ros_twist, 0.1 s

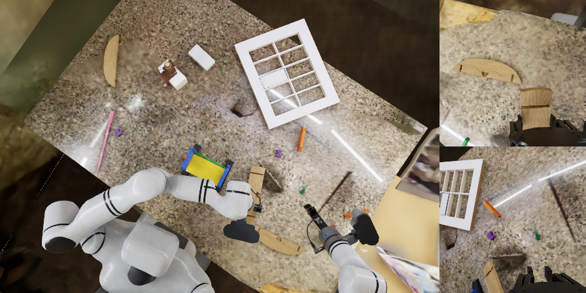R 349 -355 180, 29 26 -92, -44 -82 -37, 24. L 264 -193 106, -5 -25 -97, -29 93 -22, 50. Camera 292 -54 1163, 10 5 -99, 48 -88 1

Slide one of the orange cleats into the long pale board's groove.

right_twist: {linear: {x: 0.010, y: -0.033, z: -0.017}, angular: {x: -0.01, y: 0.00, z: -0.04}}
right_gripper: {position: 0.023}
left_twist: {linear: {x: 0.002, y: -0.022, z: 0.047}, angular: {x: -0.04, y: 0.30, z: 0.64}}
left_gripper: {position: 0.008}
